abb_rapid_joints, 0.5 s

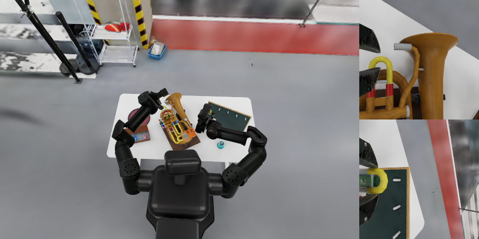R joints -76 -47 94 -117 -107 -9 -88, 556 -182 226, 75 -30 -59, -36 -93 0, 45. L joints -65 29 -57 -76 -3 60 -59, 642 180 151, 33 -24 -91, -86 -48 -19, 28. Camera -147 -10 1415, 47 3 -88, 5 -100 -1
T_ROB_R: MoveAbsJ [-76.4,-46.9,93.9,-117.3,-106.9,-9.4,-88.1], vmax, fine, tool0;
T_ROB_R: g_MoveTo 45.2;
T_ROB_L: MoveAbsJ [-64.8,29.1,-56.8,-75.5,-3.2,59.7,-58.9], vmax, fine, tool0;
T_ROB_L: g_MoveTo 27.7;

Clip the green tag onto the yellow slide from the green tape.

T_ROB_R: MoveAbsJ [-76.0,-46.0,94.6,-112.5,-106.8,-9.1,-84.2], vmax, fine, tool0;
T_ROB_R: g_MoveTo 32.0;
T_ROB_L: g_MoveTo 27.2;
